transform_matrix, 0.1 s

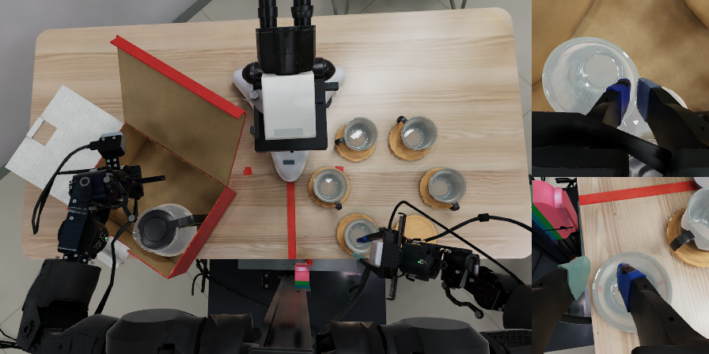R 112 -136 89, 13 76 -63, 99 -17 0, 24. L 248 334 125, 20 8 -98, 14 -99 -5, 5. Camera 143 -4 926, 14 7 -99, 1 -100 -7
right matrix: 0.102 0.986 0.133 0.112 0.623 -0.168 0.764 -0.136 0.776 0.005 -0.631 0.089; gripper: 0.024
left matrix: 0.971 0.140 0.196 0.248 0.127 -0.989 0.077 0.334 0.205 -0.050 -0.978 0.125; gripper: 0.005

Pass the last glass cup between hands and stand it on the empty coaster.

right matrix: 0.091 0.986 0.137 0.116 0.626 -0.163 0.763 -0.136 0.775 0.016 -0.632 0.100; gripper: 0.025
left matrix: 0.976 0.042 0.215 0.259 0.034 -0.999 0.039 0.326 0.216 -0.031 -0.976 0.143; gripper: 0.000
